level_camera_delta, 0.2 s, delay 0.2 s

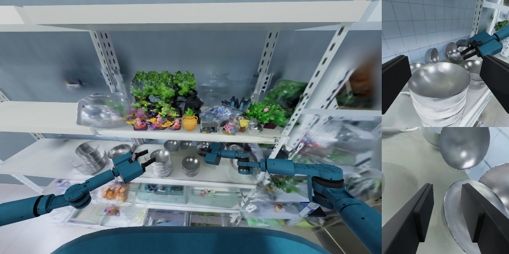R 78 636 581, -67 51 54, 43 -32 84, 27. L -221 495 426, 70 14 70, 71 -1 -70, 71. Base. Camera 715, 0 58 81, 100 0 0

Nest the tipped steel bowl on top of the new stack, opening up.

R505505509491509505499 L500500500500500500501 B500500500
